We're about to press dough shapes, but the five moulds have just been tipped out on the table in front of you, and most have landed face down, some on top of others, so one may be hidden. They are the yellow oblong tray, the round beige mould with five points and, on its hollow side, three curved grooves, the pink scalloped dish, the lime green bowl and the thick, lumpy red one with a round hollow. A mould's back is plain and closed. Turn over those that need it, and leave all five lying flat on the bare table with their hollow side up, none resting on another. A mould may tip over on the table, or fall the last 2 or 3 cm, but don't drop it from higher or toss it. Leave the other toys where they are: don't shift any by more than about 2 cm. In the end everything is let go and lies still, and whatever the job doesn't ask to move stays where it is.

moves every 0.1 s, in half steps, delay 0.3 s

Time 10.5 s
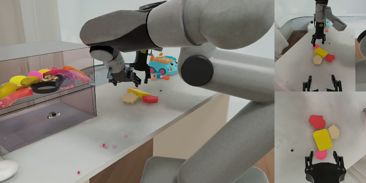C519 R502578513483594472411473464070e573499581 L492564463518565574597499477069e535500361

R503502490504492505500
R502504493507488506500e487496505
R503502490506490504500e485496506
R498502494507490506500
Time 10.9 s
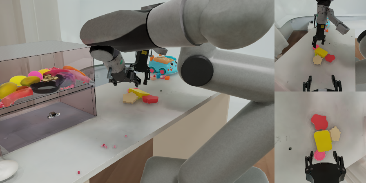C519 R502579511480595476416471453070e571500581 L492564463518565574597499477069e535500361

R499504492507488506500
R501502491503490503500
R502502493503492503500
R500504496506490504500
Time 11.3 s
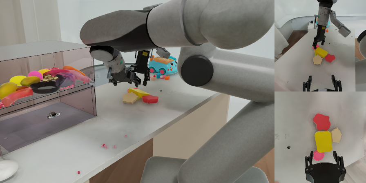C519 R502580510478595480422470446070e569500581 L492564463518565574597499477069e535500361

R504504492505492502500
R501504491503494503500
R501506491504492505500
R502506493504492505500e486496503
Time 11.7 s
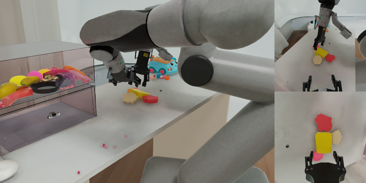C519 R502580509477596482426471440070e568501580 L492564463518565574597499477069e535500361

R502502495e487496505
hold
hold
hold
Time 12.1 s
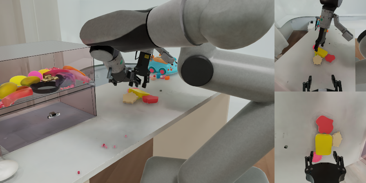C519 R502581508475595483429470437070e567501580 L492564463518565574597499477069e535500361

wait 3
R499504498
R499506498499500498500
R499508498500500496500
R497506499
R497506497
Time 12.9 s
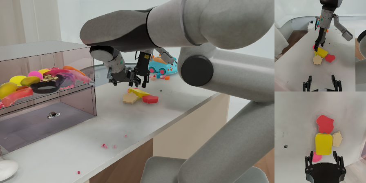C519 R502582508475595483429470436070e566501580 L492564463518565574597499477069e535500361

R499508496499502498500
R499510496
R497508499e487498500
R497506499e486498503
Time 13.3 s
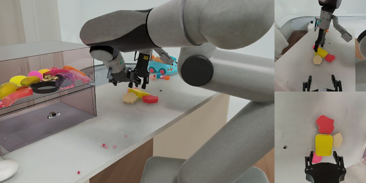C519 R501583507477596483428471437070e565502579 L492564463518565574597499477069e535500361

R496506501
R498508501
R497508499
R497508499
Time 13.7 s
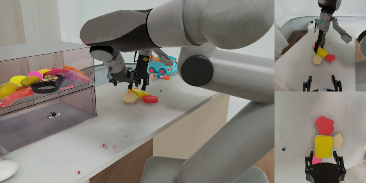C519 R501584507477596483428472437070e564502579 L492564463518565574597499477069e535500361

R497508499
R497508499
R499508498
R499506498
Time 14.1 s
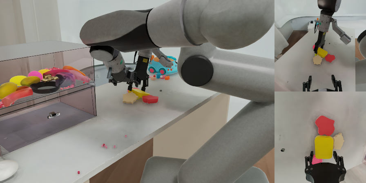C519 R501586507477596483428472437070e564502579 L492564463518565574597499477069e535500361

R499504498e488498502
R499502498499500498475e488496502
R497500503502500499475
R500502504502500499485
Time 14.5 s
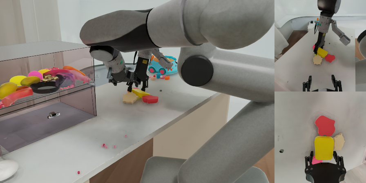C519 R501587506477596483428471437070e563503578 L492564463518565574597499477069e535500361

R500502500500500500487
R500502500500500500487
R501502502500500500487
hold
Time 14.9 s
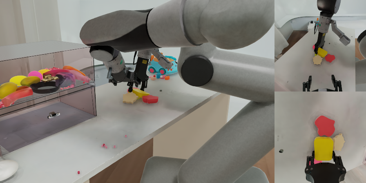C519 R500587507477596483428472437059e562502579 L492564463518565574597499477069e535500361

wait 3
R503490503
R506480504
R505472502
R503468503
R503468503
R501476502
